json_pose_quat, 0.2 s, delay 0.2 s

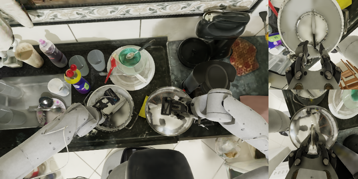R 344 -105 218, 5 49 -87, 100 -9 0, 13. L 319 191 150, 22 -21 -95, -70 -71 0, 34. Camera 221 54 1073, 23 1 -97, 5 -100 0
{"right": {"position": [0.344, -0.105, 0.218], "rotation": [0.172, -0.713, -0.653, -0.191], "gripper": 0.013}, "left": {"position": [0.319, 0.191, 0.150], "rotation": [0.058, 0.914, -0.376, 0.143], "gripper": 0.034}}

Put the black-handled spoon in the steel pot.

{"right": {"gripper": 0.000}, "left": {"position": [0.405, 0.149, 0.195], "rotation": [0.114, 0.881, -0.379, 0.260]}}
